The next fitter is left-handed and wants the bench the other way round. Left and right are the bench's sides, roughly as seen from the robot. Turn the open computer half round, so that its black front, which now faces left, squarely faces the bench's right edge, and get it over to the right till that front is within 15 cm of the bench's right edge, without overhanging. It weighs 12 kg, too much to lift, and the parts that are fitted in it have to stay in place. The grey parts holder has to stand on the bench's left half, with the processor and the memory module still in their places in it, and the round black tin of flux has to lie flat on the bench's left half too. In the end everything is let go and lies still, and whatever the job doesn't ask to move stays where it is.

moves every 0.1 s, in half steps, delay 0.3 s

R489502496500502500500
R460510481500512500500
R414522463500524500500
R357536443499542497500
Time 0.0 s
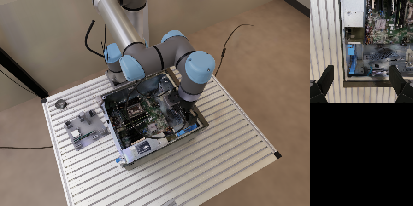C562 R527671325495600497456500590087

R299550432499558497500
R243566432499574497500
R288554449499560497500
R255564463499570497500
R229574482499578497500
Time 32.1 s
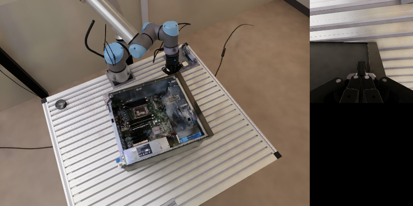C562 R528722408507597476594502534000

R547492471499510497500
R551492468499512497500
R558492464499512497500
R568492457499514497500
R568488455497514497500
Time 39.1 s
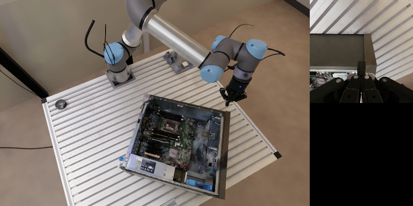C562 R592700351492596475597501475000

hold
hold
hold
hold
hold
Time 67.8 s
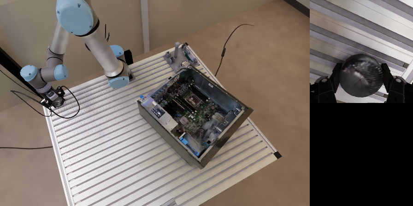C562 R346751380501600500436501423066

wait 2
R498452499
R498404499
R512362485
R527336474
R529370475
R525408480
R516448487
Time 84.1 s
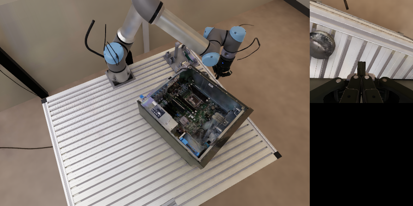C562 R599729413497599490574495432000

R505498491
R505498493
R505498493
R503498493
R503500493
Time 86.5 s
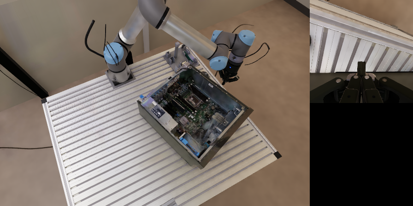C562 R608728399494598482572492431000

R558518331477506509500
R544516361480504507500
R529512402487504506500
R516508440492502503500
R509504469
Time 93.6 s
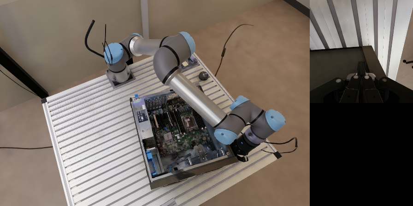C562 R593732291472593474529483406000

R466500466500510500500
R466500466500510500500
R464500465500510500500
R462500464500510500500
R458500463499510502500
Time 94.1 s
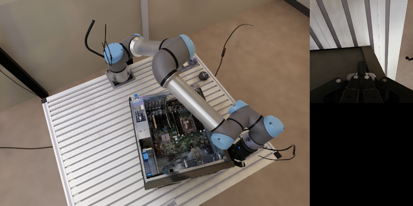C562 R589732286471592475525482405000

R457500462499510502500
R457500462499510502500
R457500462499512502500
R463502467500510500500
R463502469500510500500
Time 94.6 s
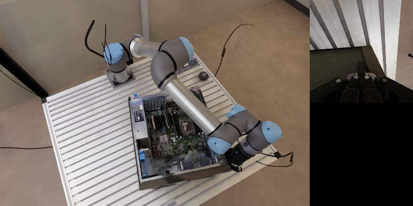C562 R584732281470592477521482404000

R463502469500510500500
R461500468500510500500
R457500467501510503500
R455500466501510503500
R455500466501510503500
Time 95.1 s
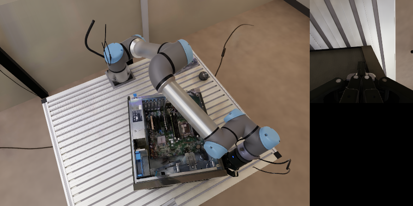C562 R579732277469592478516482403000

R456500464499510502500
R462500471500510500500
R462500471500510500500
R459502472500510500500
R454502468500512500500
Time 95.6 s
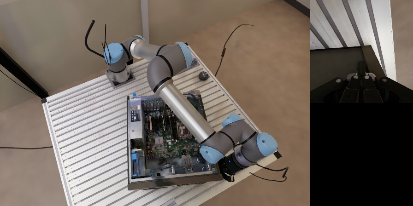C562 R573732271467592480511483402000

R448500463500512500500
R444500462500512500500
R433500455500516500500
R430500452499516502500
R443500463499514502500
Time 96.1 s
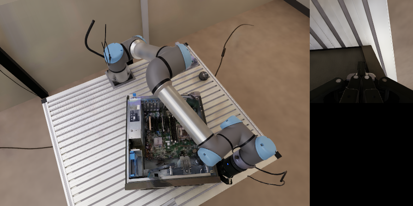C562 R571732269467593481509483402000

R433500457499516502500
R429500456499514502500
R439500464499512502500
R447500469500512500500
R441500465500512500500
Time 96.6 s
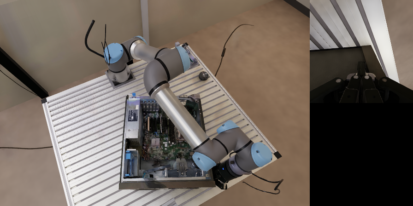C562 R564732264466592483503482402000

R437500463499514502500
R442500467501512503500
R455500477501510503500
R455498477501510503500
R455500477500510500500
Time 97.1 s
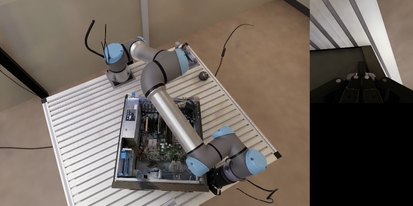C562 R558732260465592484498482402000

R455500478500510500500
R451502477500510500500
R449500476500510500500
R449498476500510500500
R447496476500510500500
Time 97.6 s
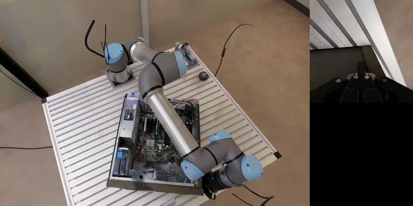C562 R552732257464592486493483402000

R457494479499510502500
R456496481499510502500
R455496483499510502500
R453496482499510502500
R450498481500510500500
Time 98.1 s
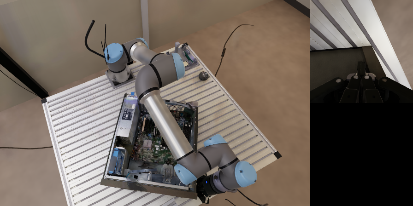C562 R546732253464592488489483402000

R448496480500510500500
R446496479500510500500
R455494483500510500500
R455494483500510500500
R453494482500510500500
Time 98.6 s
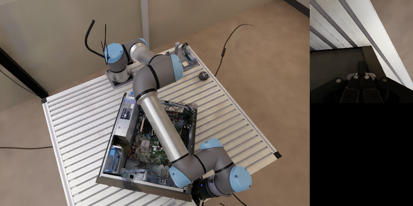C562 R540732251463592489484483403000

R451494483500510500500
R447494482499510502500
R447494482499510502500
R446494484499510502500
R444494483499510502500
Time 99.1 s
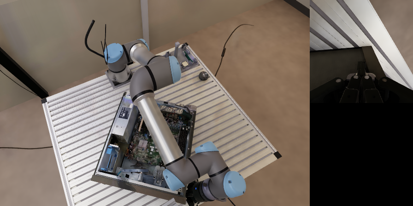C562 R533732248463593491479483404000

R454494487500510500500
R454494487500510500500
R454494487500510500500
R451494488500510500500
R447496486500510500500
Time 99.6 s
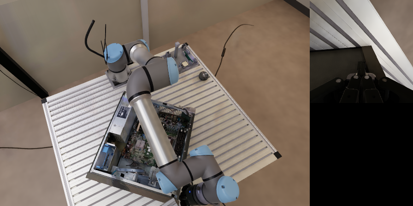C562 R527732246462592493475483405000

R447496488500510500500
R445496488499510502500
R445496488499510502500
R453494489499510502500
R452494490499510502500
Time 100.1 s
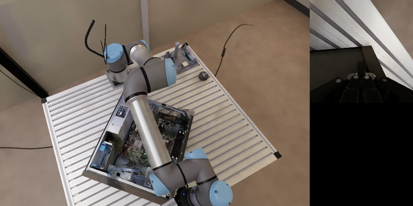C562 R521732244462593495471483406000

R452494490500510500500
R450496492500510500500
R445496492500510500500
R445496492500510500500
R443496491500510500500
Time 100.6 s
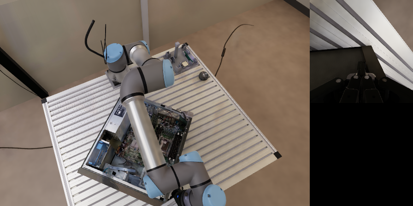C562 R514732242462592496466482407000

R443494491500510500500
R453494493500510500500
R453494493499510502500
R453494495499510502500
R448496495499510502500
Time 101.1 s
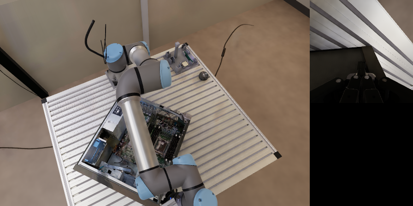C562 R506732241462593498462483409000

R446496495501510503500
R444496496500510500500
R444494496500510500500
R444494496500510500500
R454494497500510500500
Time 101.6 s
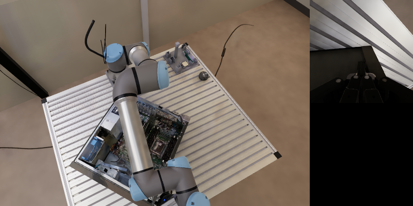C562 R501732240462592500458482411000

R454496497500510500500
R453496499500510500500
R449496500500510500500
R447494499500510500500
R439494498500512500500
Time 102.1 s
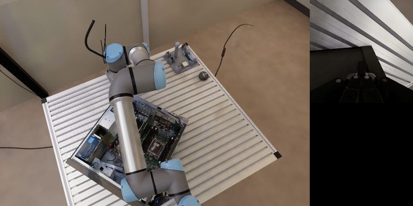C562 R493732239462592502453483413000

R428496498499514502500
R421494500501514503500
R435494501499512502500
R423496501499514502500
R420494502501514503500
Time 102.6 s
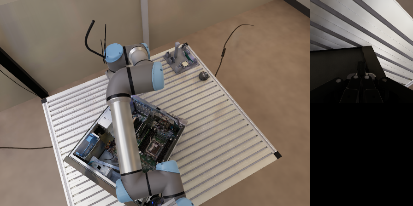C562 R490732239462593503451483414000

R418494503499516502500
R406496505499518502500
R404494506499518502500
R412492505499516502500
R410494506499516502500
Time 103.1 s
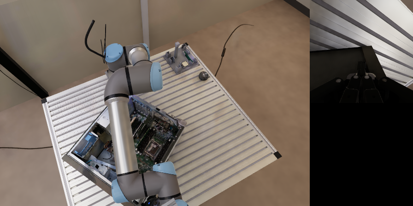C562 R484733238462592505448483417000

R409494508501516503500
R429494507499514502500
R428492509500514500500
R424494509499514502500
R434494509500512500500
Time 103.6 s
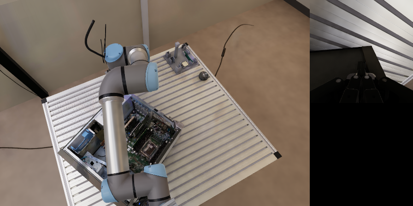C562 R477733239462592507443483419000

R441494508500512500500
R441494508500510500500
R452496508500508500500
R454496508500508500500
R454496508500510500500
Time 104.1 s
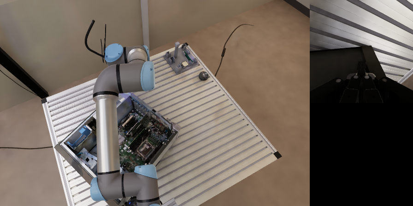C562 R467732240463592509438483423000

R452496509500510500500
R448496512502510501500
R446496512502510501500
R446496514502510501500
R446496514501510503500
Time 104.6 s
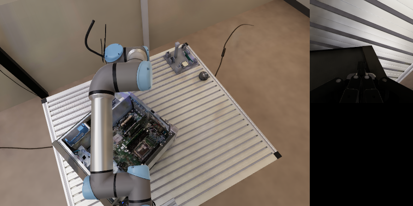C562 R460732240464593510435483426000

R455496511499510502500
R457496512499510502500
R456496513500510500500
R452496514500510500500
R449496515500510500500
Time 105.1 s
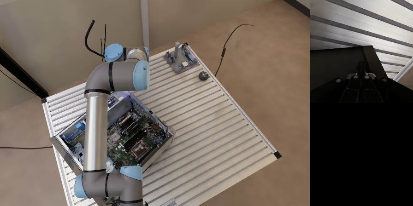C562 R453732242464592513432483429000

R447496516500510500500
R447496516500510500500
R447496516500510500500
R458496514502508501500
R458496516502508501500
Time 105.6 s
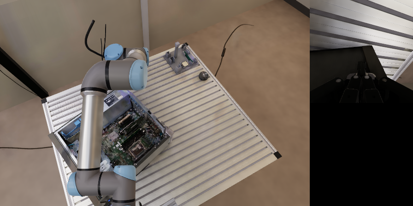C562 R447732243465592514428483433000

R458496516502510501500
R454496519500510500500
R452496520500510500500
R452496520500510500500
R452496520500510500500
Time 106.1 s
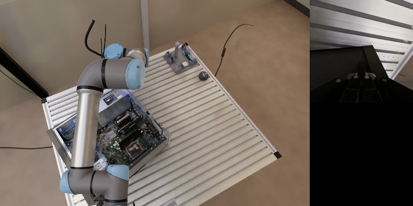C562 R440732245465592516425483436000

R449496521502510501500
R459496519502510501500
R459498519502510501500
R458498520500510500500
R455498522500510500500
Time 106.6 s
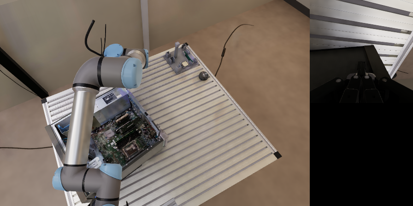C562 R434732247466592517422483439000

R453498523500510500500
R452496525500510500500
R454496525502510501500
R455496523502510501500
R460496521501508503500
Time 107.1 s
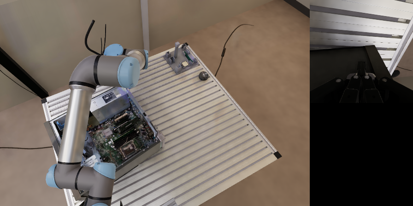C562 R427732249467593519419483444000

R462496520499508502500
R465496519499508502500
R468496518500506500500
R470496516500506500500
R475496516
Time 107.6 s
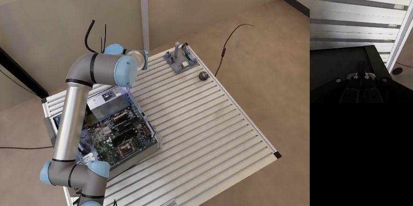C562 R422732252468592520417483447000

R477496515500506500500
R479496516
R480496514
R480498514
R482498513502504501500
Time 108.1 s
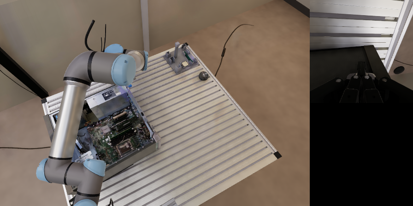C562 R418732254468592521416483449000

R485498511
R485498511
R488496510
R488496510502504501500
R488496510
